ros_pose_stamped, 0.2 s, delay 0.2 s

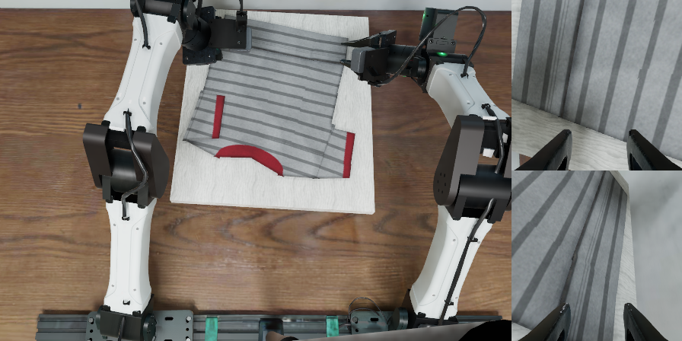R 550 -157 138, 41 83 -39, 68 1 73, 35. L 544 113 157, 32 -33 -89, -94 -1 -33, 35. Camera 23 38 904, 33 -1 -95, 0 -100 1
right_pose: {position: {x: 0.5495, y: -0.1571, z: 0.1380}, orientation: {x: -0.441, y: -0.707, z: -0.550, w: 0.054}}
right_gripper: {position: 0.0351}
left_pose: {position: {x: 0.5442, y: 0.1126, z: 0.1575}, orientation: {x: -0.671, y: 0.703, z: -0.236, w: 0.002}}
left_gripper: {position: 0.0353}

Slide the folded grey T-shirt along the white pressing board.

right_pose: {position: {x: 0.5020, y: -0.1625, z: 0.1618}, orientation: {x: -0.556, y: -0.597, z: -0.577, w: 0.039}}
right_gripper: {position: 0.0359}
left_pose: {position: {x: 0.4760, y: 0.1330, z: 0.1598}, orientation: {x: -0.644, y: 0.701, z: -0.267, w: -0.153}}
left_gripper: {position: 0.0357}
